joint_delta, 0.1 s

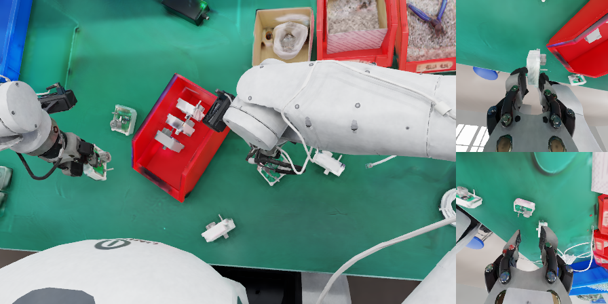R joints 15 -49 -26 -117 0 16 66, 317 -124 154, 2 7 -100, 86 -50 -2, 39. L joints -32 -29 45 -123 -44 56 -44, 276 269 179, -11 2 -99, 20 -98 -5, 21. Camera 151 -200 850, 21 24 -95, 5 -97 -23

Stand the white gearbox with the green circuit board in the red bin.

R516566478472477465499501 L411413590481174510774479
